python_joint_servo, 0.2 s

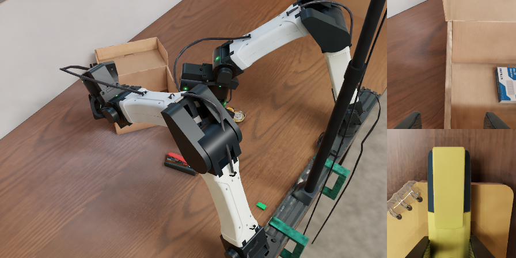R joints 36 114 74 -42 -13 -54, 291 2 30, -1 25 -97, 100 1 -1, 23. L joints -9 114 81 -9 23 18, 521 127 139, 63 -46 -62, -58 -81 2, 41. Camera -117 601 956, 38 -50 -78, -80 -61 0
right.servo_j([0.633, 1.984, 1.286, -0.739, -0.222, -0.942])
right.gripper.move(0.023)
left.servo_j([-0.151, 1.992, 1.406, -0.161, 0.406, 0.314])
left.gripper.move(0.041)

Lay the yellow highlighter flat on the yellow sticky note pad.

right.servo_j([0.633, 1.986, 1.285, -0.736, -0.222, -0.941])
right.gripper.move(0.041)
left.servo_j([-0.151, 2.028, 1.427, -0.149, 0.410, 0.319])
left.gripper.move(0.040)
